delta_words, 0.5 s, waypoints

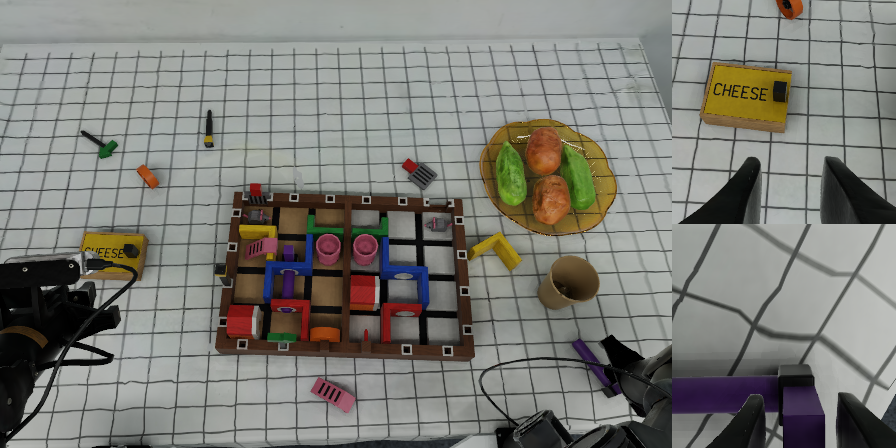R 455 812 111, 24 97 9, 50 -5 -86, 29. L -311 631 193, -5 74 67, 100 0 8, 24. Camera 866, 2 91 42, 100 -2 0

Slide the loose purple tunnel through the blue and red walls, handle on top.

R right 2 near 1 tipaway 0 close 29 L tipaway 0 close 1
